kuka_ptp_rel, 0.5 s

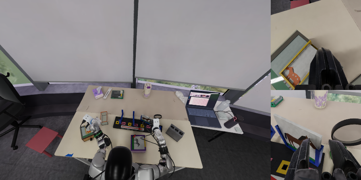R joints -29 -53 7 -5 56 36 -6, 408 -205 130, 92 20 -34, 21 -98 -1, 29. L joints -60 10 50 5 -19 70 69, 334 362 112, 22 71 -67, 95 -32 -2, 0. Camera -56 -62 1019, 67 3 -74, 8 -100 3

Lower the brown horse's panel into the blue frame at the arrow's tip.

R: PTP_REL {A1 0.02, A2 -3.41, A3 -1.30, A4 0.74, A5 1.43, A6 0.28, A7 4.59}
R: GRIP(30.2)
L: PTP_REL {A1 -8.28, A2 13.97, A3 7.43, A4 31.24, A5 1.05, A6 -13.20, A7 -0.17}
